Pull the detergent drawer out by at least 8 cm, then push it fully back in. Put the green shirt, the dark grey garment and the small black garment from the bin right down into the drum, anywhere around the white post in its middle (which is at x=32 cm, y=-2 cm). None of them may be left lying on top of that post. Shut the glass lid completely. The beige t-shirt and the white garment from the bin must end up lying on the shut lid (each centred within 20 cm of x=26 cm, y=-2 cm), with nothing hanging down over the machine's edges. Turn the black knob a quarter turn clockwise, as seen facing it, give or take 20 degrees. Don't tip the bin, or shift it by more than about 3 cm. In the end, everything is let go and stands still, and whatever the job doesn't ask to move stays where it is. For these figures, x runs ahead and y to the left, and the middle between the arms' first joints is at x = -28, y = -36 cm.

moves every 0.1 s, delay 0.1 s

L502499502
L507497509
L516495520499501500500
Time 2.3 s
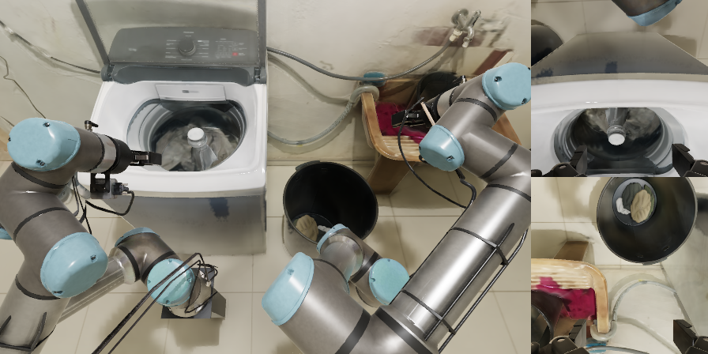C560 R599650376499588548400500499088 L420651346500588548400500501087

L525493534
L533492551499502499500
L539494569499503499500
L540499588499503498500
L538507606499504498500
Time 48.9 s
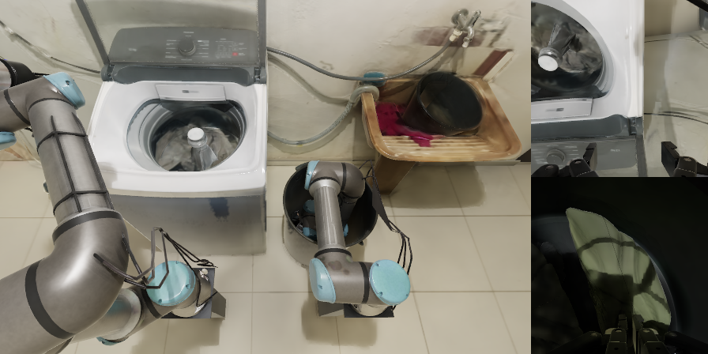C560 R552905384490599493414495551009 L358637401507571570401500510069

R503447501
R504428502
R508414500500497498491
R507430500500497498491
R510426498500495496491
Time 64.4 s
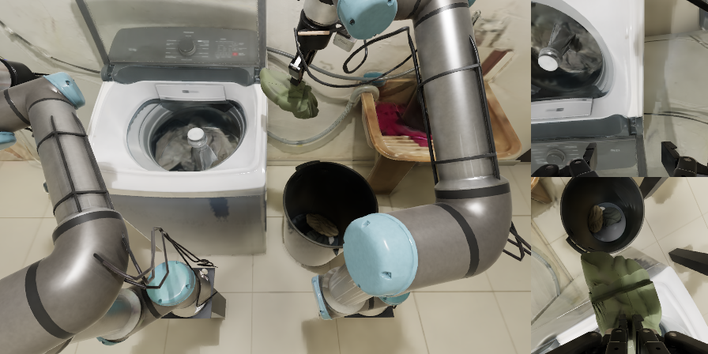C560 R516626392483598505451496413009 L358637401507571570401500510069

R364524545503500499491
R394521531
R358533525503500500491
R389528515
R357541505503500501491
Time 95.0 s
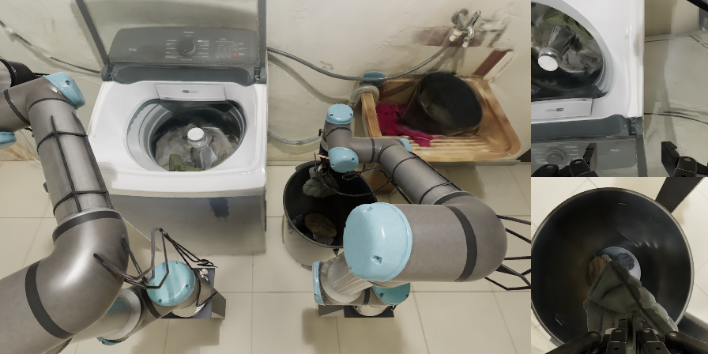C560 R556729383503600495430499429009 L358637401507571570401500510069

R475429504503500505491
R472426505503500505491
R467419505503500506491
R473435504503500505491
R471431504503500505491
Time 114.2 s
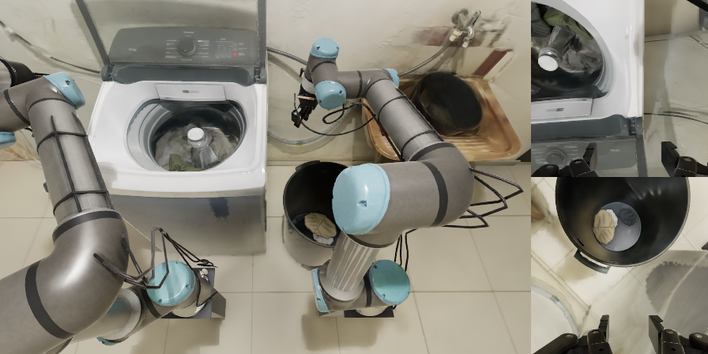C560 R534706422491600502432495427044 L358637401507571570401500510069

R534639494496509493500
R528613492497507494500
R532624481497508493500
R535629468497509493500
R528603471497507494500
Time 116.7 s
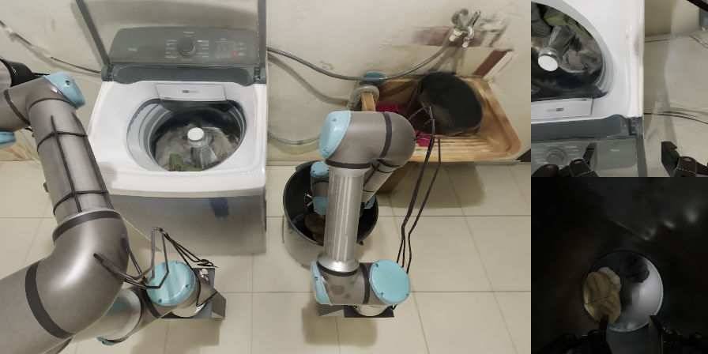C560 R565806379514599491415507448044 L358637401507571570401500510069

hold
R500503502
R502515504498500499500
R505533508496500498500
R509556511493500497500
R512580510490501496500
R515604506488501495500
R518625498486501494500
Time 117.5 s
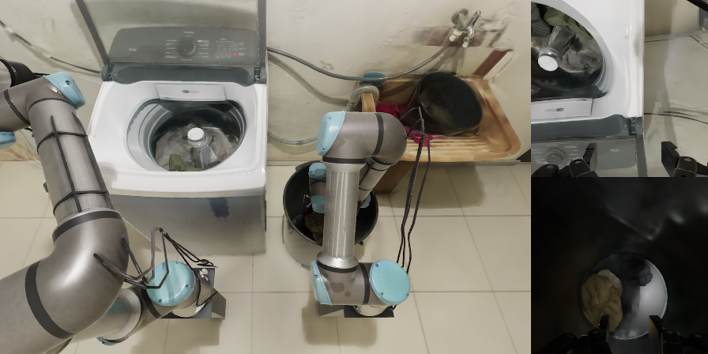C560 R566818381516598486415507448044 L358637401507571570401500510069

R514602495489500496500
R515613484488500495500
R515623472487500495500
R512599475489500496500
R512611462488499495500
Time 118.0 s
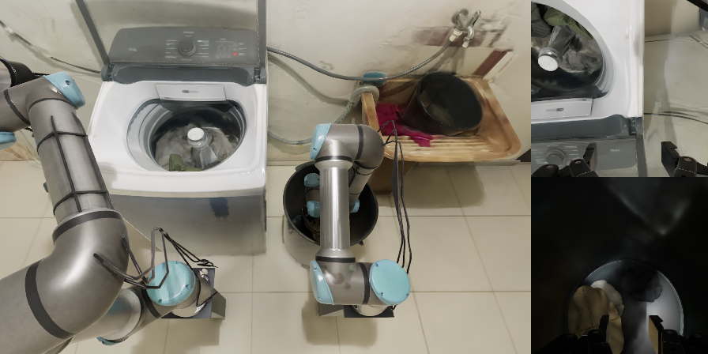C560 R571853379521594474415505447044 L358637401507571570401500510069

R512617450487499495500
R510593457490499496500
R510598447489499496500
R509596440489499496500
R509594435489499496500
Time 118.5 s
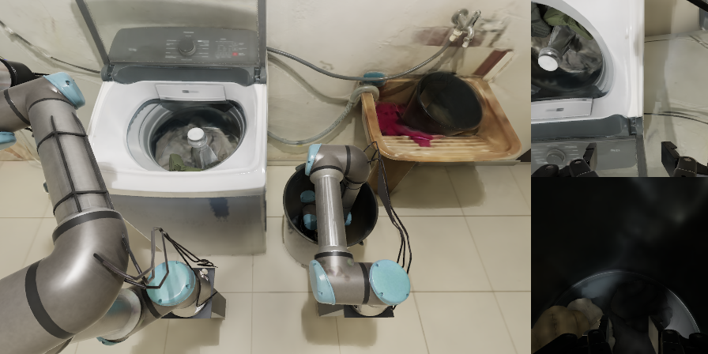C560 R575884366526589463416502446044 L358637401507571570401500510069

R507584437490499497500
R506564449493499498500
R504542465495500499500
R502524479
R501512489
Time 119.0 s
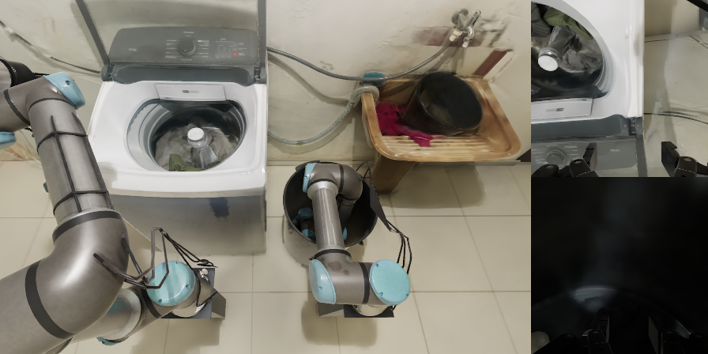C560 R577906350529585455416500445044 L358637401507571570401500510069

R500506495
R500503498
hold
hold
hold
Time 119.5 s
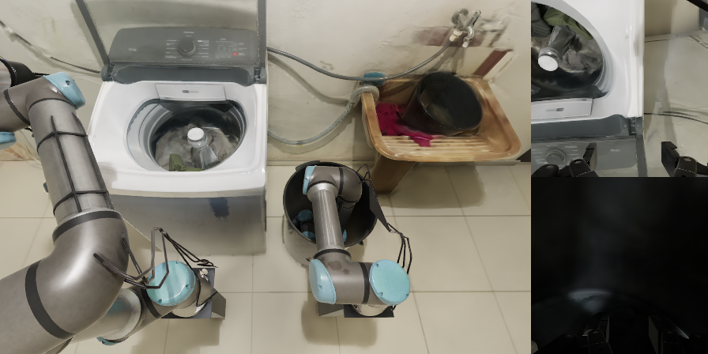C560 R577909348529584454416500446044 L358637401507571570401500510069

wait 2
R500500500
R500501500
R500502500
R500503500
R500504500
R500504500
R500505500
R500504500
R500504500
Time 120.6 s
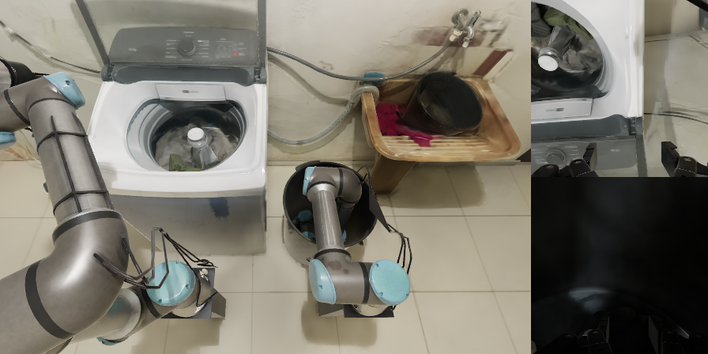C560 R577910348529584455416500446044 L358637401507571570401500510069

R500504500
R500503500
R500503500
R500503499
R500503499
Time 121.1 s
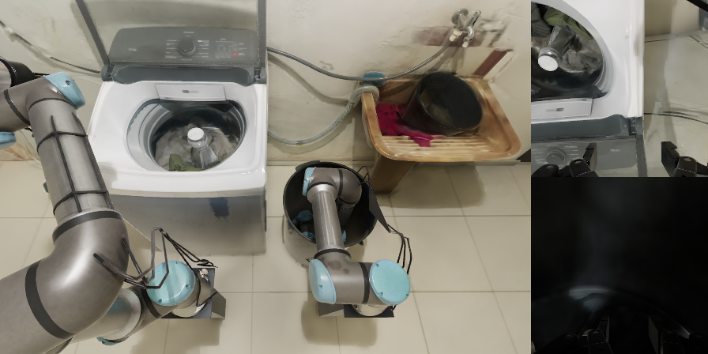C560 R577911348529584455416500446044 L358637401507571570401500510069

R500503499
R500503500
R500503500
R500503500
R500500500
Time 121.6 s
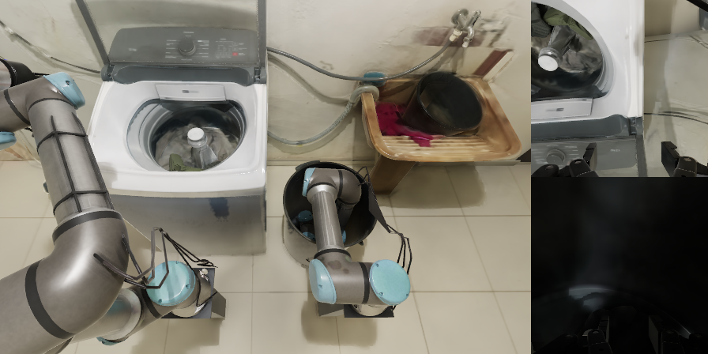C560 R578912348529584454416500446044 L358637401507571570401500510069

hold
hold
R500498500
R500497500
R500496501
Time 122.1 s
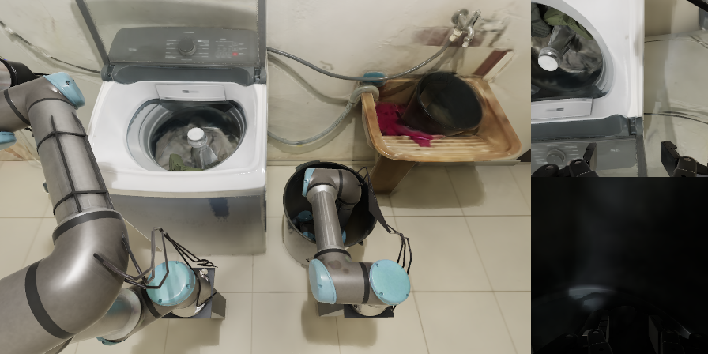C560 R578912348529584454416500446044 L358637401507571570401500510069

R500496501
R500497502
R500498502
R500498502500500500460
R500499502500500500460
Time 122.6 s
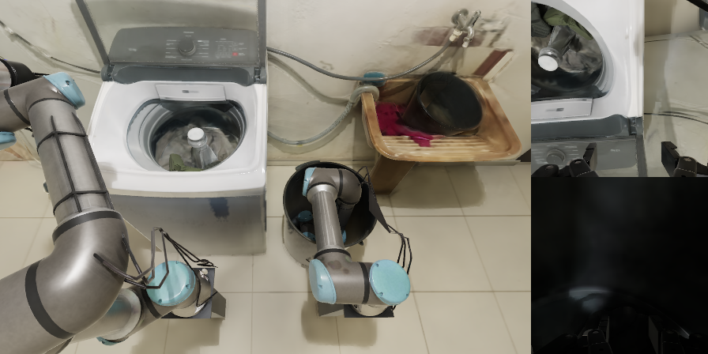C560 R578911348529584454416499446044 L358637401507571570401500510069

R500499501500500500460
hold
R500500500500500500471
R500500500500500500486
R500500500500500500491
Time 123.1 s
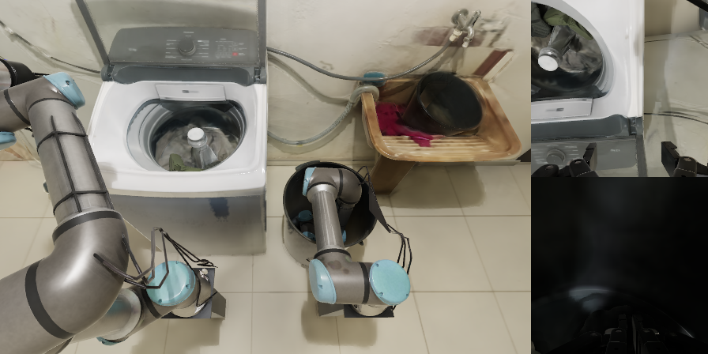C560 R578911348529584454416500446009 L358637401507571570401500510069

R500500500500500500491
R500500500500500500491
hold
hold
hold
hold
hold
R500501499
hold
R500502499
R500500500
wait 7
R499486503
R497471505
R495449510
R493431513
R491418518503499501492
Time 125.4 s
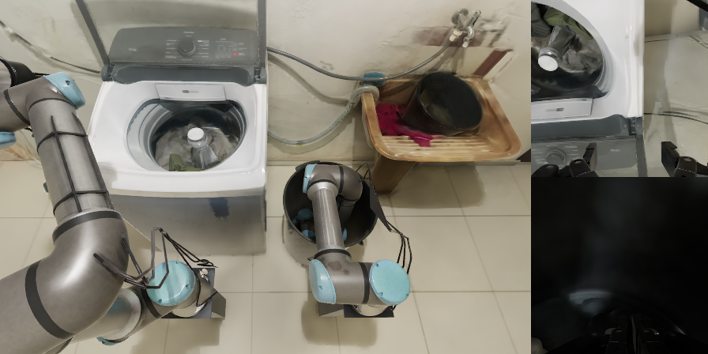C560 R577905349529584454416499446009 L358637401507571570401500510069

R490411522506499503492
R492430518506499502492
R492429520508499503492
R492427523509498504492
R491420527511498505492
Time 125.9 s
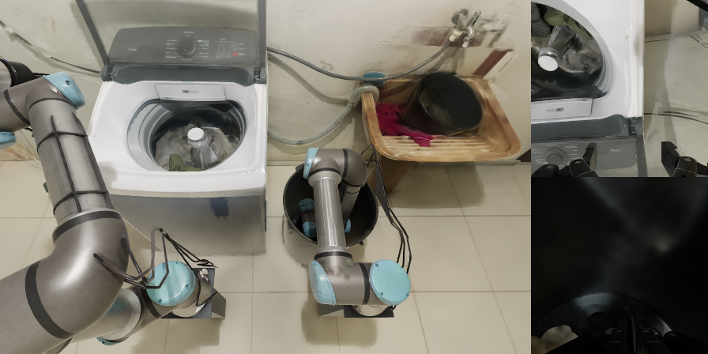C560 R575882355528587459416500445009 L358637401507571570401500510069

R490414529512498505492
R492432523509498504492
R492430523509498504492
R491428524510498504491
R491420527511498505491
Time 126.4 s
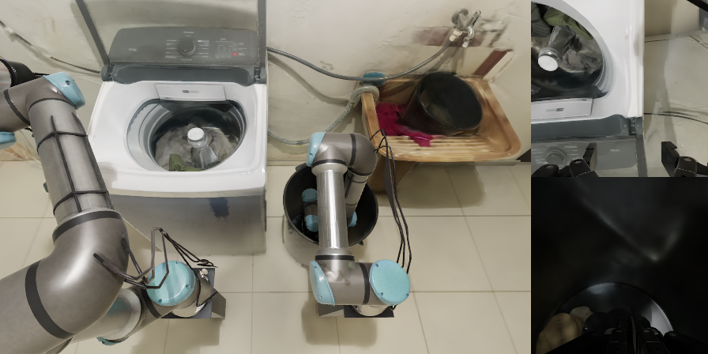C560 R572859363524592468417502444009 L358637401507571570401500510069

R490413529512498505492
R492432522509498504492
R493430521510498504491
R493427520510498504491
R492418521511498505492
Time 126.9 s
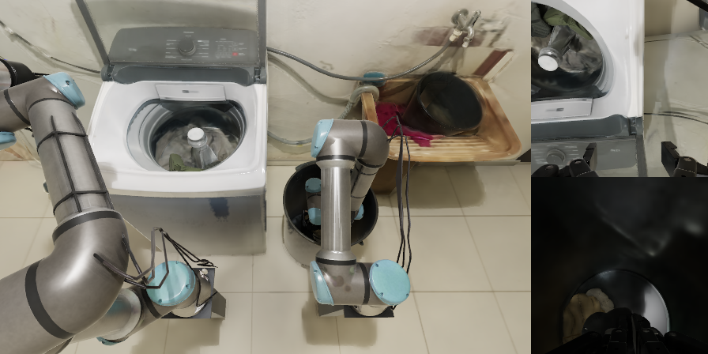C560 R569836370520596479419504442009 L358637401507571570401500510069

R492411521511497505492
R494430516509498504492
R494428514506498504492
R494425513504497504492
R494417512502497504492
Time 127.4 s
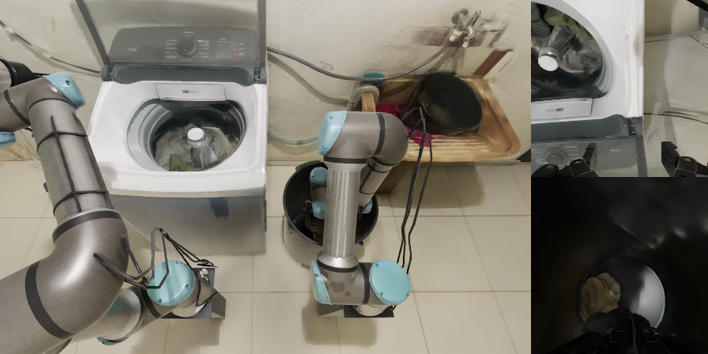C560 R567813376516598489420506441009 L358637401507571570401500510069

R493410512501496504492
R495429508501497503492
R495427506501497503492
R495424505501497503492
R494416505501497503492
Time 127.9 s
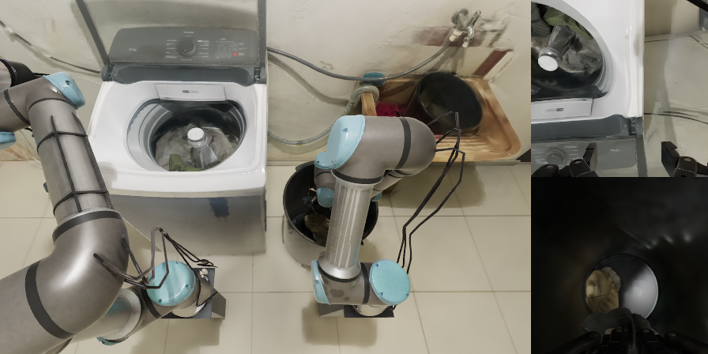C560 R565789379513599491421504438009 L358637401507571570401500510069

R493409505501496503492
R494428504501497503492
R492426504501497503492
R490423504501497503492
R487416505501497503492
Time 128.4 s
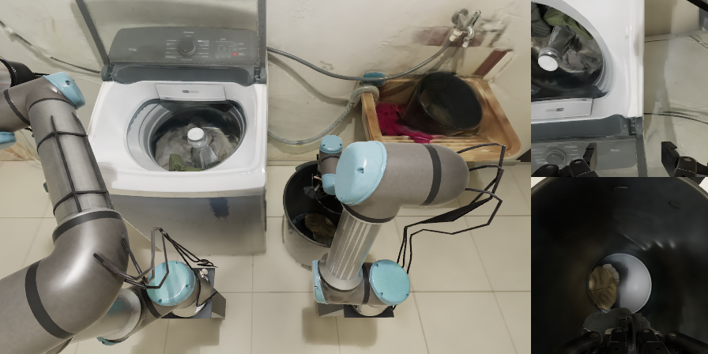C560 R563765381510599492423503436009 L358637401507571570401500510069

R483409505501496504492
R486429504501497503492
R483427504501497504492
R481425504502497505492
R476418505503496506492
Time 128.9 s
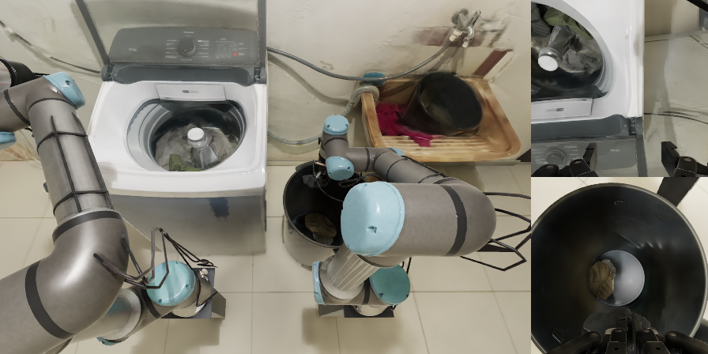C560 R559741382506600494425500433009 L358637401507571570401500510069

R472411505503496506492
R477430504503497505492
R475429504503497505492
R472427504503496505492
R468420505503496506492
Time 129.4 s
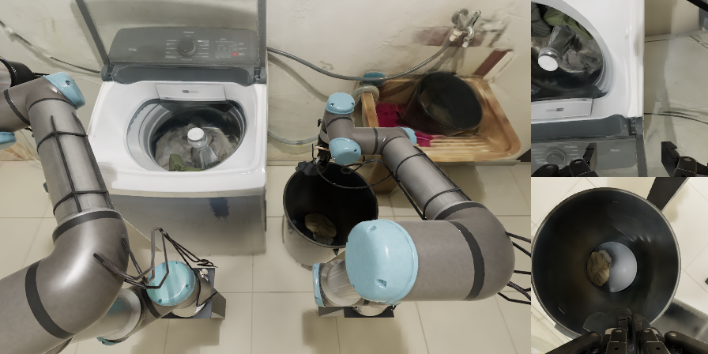C560 R552718383501600497428498431009 L358637401507571570401500510069

R464414506504496507492
R471433504503497505492
R470431504503497505492
R469428504503497505492
R465421505503496506492
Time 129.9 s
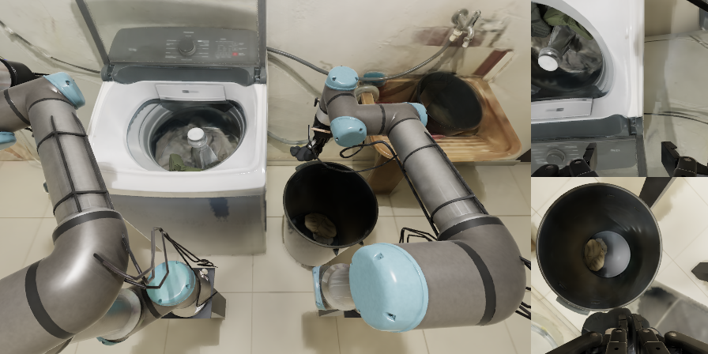C560 R543696385495600500431496428009 L358637401507571570401500510069

R463414506504496507492
R471433504503497505492
R470431504503497505492
R469429504503497505492
R465421505503496506492
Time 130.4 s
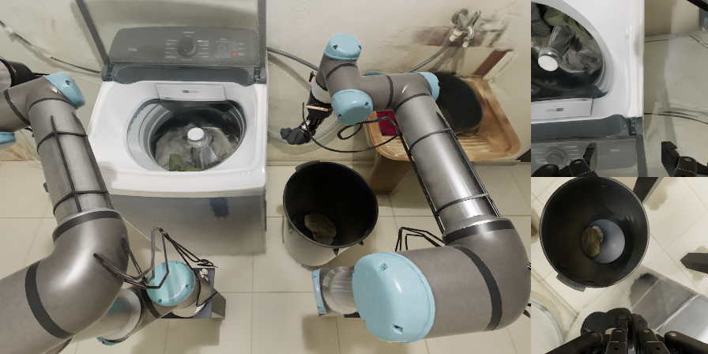C560 R533674386489599503434495425009 L358637401507571570401500510069

R462415506503496507492
R470434504502497505492
R479454503502498504492
R488474501
R494487501
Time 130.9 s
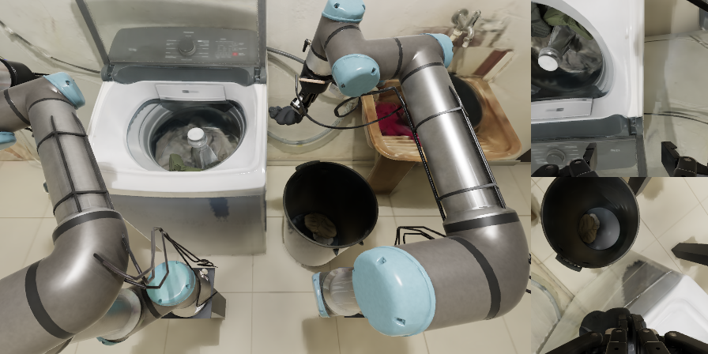C560 R524653388483598505436493423009 L358637401507571570401500510069

R497494501
R498498500
R499499500
hold
hold
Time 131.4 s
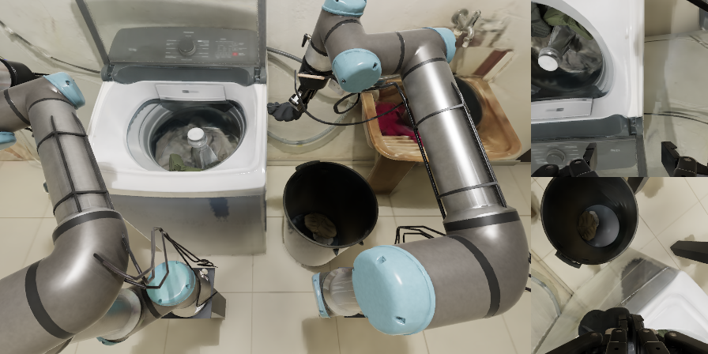C560 R523650388482598506437493423009 L358637401507571570401500510069

hold
hold
hold
hold
hold
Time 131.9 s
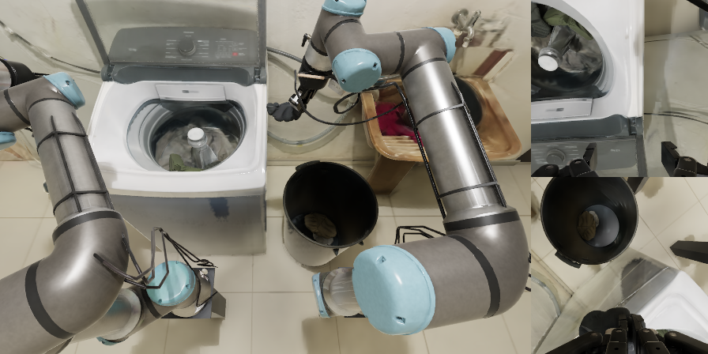C560 R523650388482598506437493423009 L358637401507571570401500510069

hold
hold
hold
hold
hold
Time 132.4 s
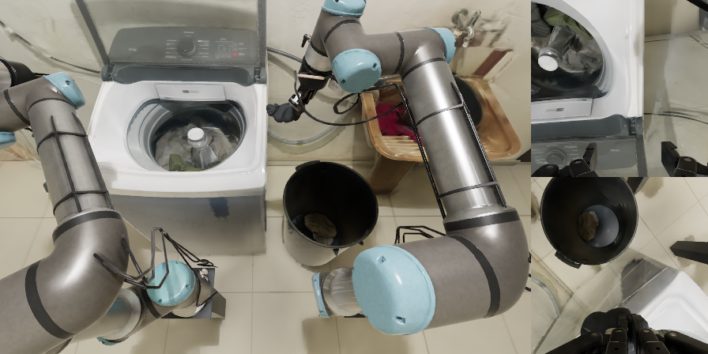C560 R523651388482598505437493423009 L358637401507571570401500510069

hold
hold
hold
hold
hold
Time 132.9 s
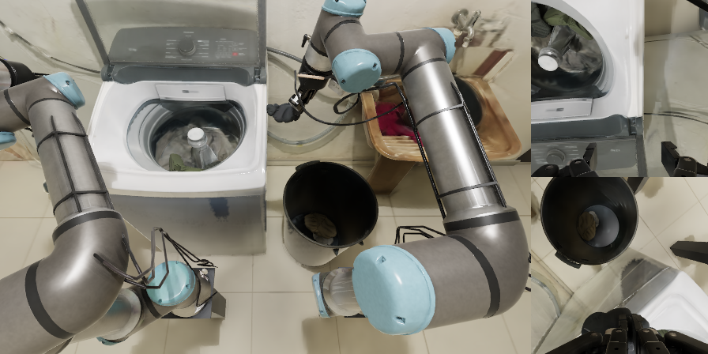C560 R523651388482598505437493423009 L358637401507571570401500510069

hold
hold
hold
hold
hold
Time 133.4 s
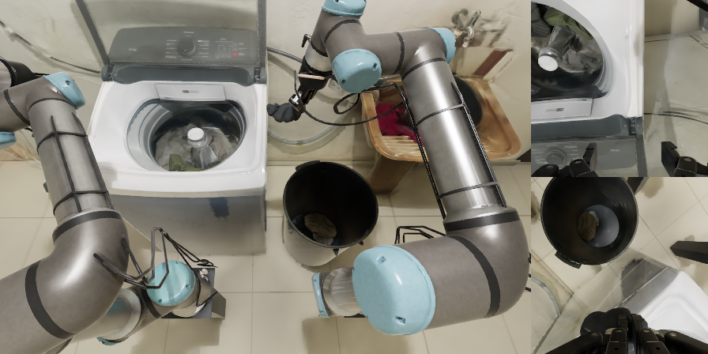C560 R523651388482598506437493423009 L358637401507571570401500510069

hold
hold
hold
hold
hold
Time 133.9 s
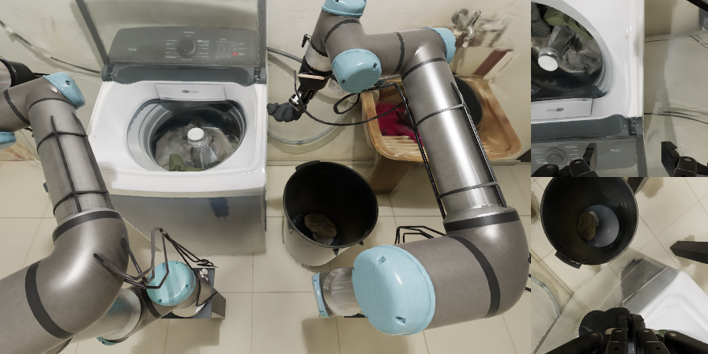C560 R523650388482598506437493423009 L358637401507571570401500510069

hold
hold
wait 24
R495500503
R480500511499501499492
R456501521498503499492
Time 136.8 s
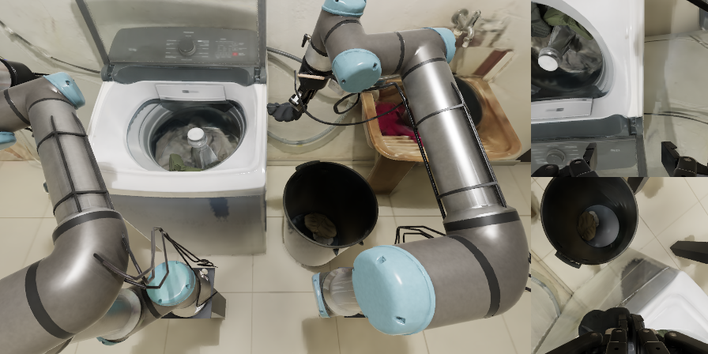C560 R523650388482598505437493423009 L358637401507571570401500510069

R426503531498505498492
R393509537498507497492
R363517536498508496492
R385516527498507497492
R368525518499507497492
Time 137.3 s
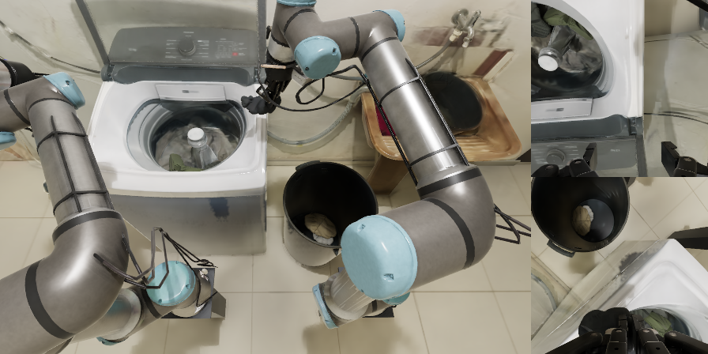C560 R499652396485599504433493426009 L358637401507571570401500510069

R402520509499505498492
R383528501500506498492
R370536490500507498492
R393531489500505498492
R388535481500506499492
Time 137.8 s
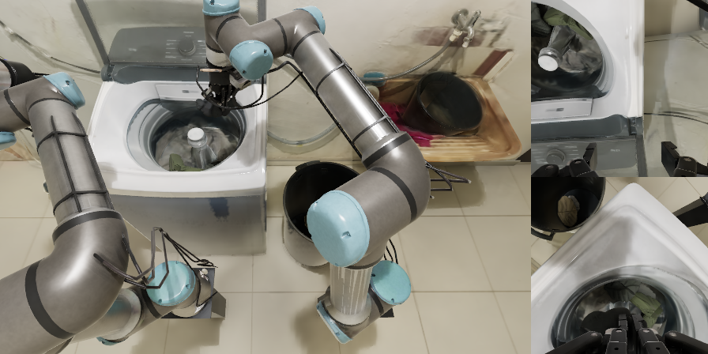C560 R463659398488599504428494431009 L358637401507571570401500510069

R398535477501505499492
R415530477501504499492
R440522482501503499492
R463514488
R480508494
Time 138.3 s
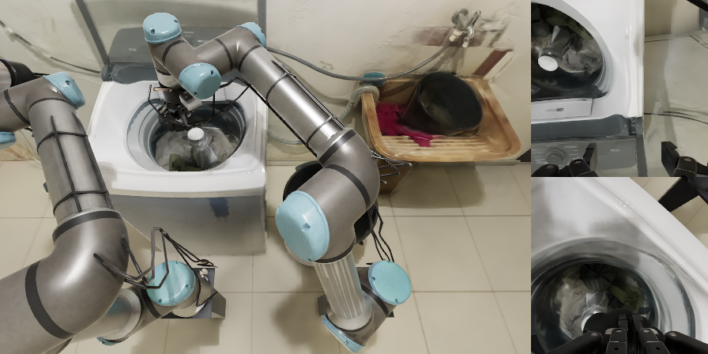C560 R436668392489599505424495435009 L358637401507571570401500510069

R490504497
R495502499
R498501500
hold
hold
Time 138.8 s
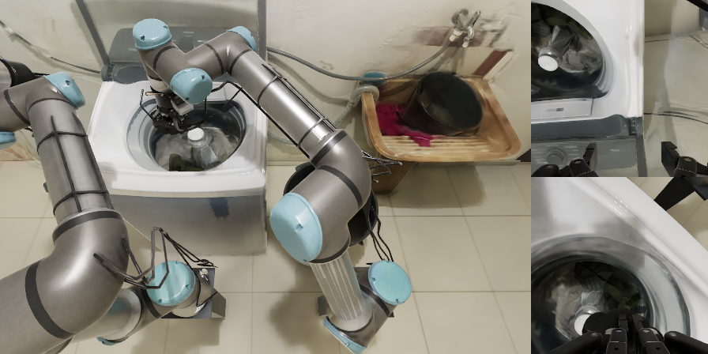C560 R432670391490599506424496435009 L358637401507571570401500510069

hold
hold
hold
hold
hold
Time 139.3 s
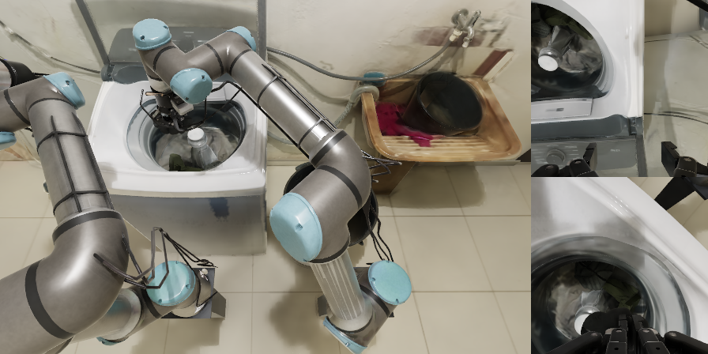C560 R432670391490599506424496435009 L358637401507571570401500510069

hold
hold
hold
hold
R495523506499500499492
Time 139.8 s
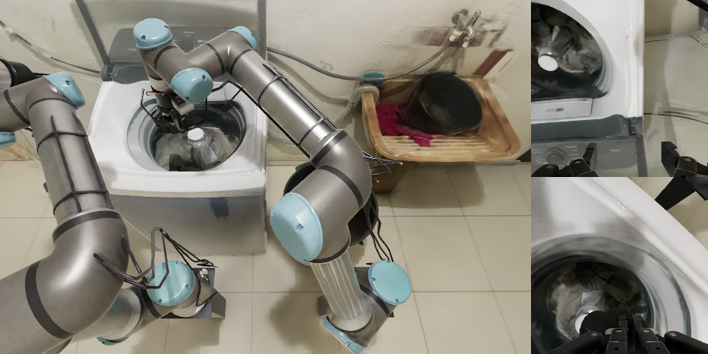C560 R432670391490599506424496435009 L358637401507571570401500510069

R486581521496500497492
R479658533492500494492
R481649531493500494492
R487618522494500495492
R493651518493500494492
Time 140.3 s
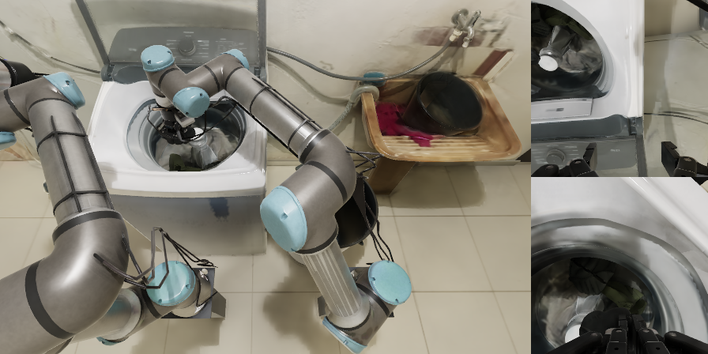C560 R428696397493600501424496435009 L358637401507571570401500510069

R497617512495500495492
R502653509493500494492
R503619505494500495492
R506612501495500495492
R505577499496500497492
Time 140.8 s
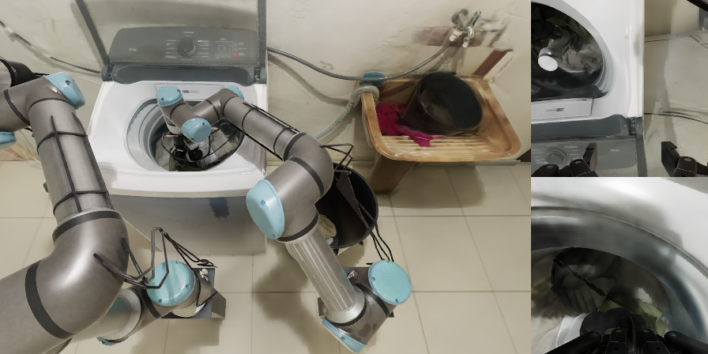C560 R427734401499600495424496436009 L358637401507571570401500510069

R504550499498500498492
R503529499
R502516499
R501509500
R501506500
